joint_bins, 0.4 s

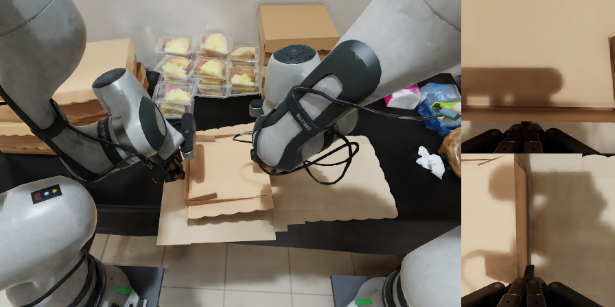R joints 17 1 19 -158 0 159 30, 315 -78 86, 0 0 -100, 10 -99 0, 0. L joints 34 9 -58 -165 -45 174 103, 315 171 45, 1 -23 -97, -99 -12 2, 0. Camera -101 -5 724, 59 5 -81, 5 -100 -3

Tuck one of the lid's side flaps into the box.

129 129 128 128 129 129 127 0 127 120 126 129 119 120 133 0
